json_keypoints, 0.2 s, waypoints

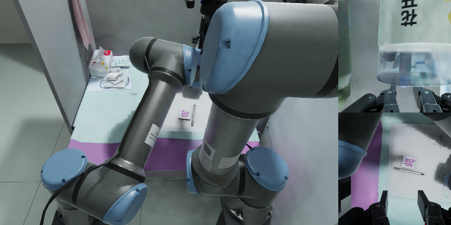R 395 -126 337, -12 14 -98, 99 4 -12, 42. L 850 -223 145, 95 -24 -21, 24 97 -1, 24. Camera -335 6 756, 71 -2 -70, -1 -100 1
{"right": {"points": [410.2, -142.9, 455.2, 364.4, -127.5, 340.9, 426.3, -125.0, 333.5]}, "left": {"points": [735.9, -194.3, 169.9, 855.1, -201.1, 144.7, 844.5, -244.0, 145.3]}}

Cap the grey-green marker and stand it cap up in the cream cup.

{"right": {"points": [410.2, -142.8, 455.1, 364.6, -127.5, 340.9, 426.1, -125.0, 333.5]}, "left": {"points": [735.8, -194.3, 174.2, 855.3, -199.9, 149.1, 844.2, -245.2, 149.7]}}
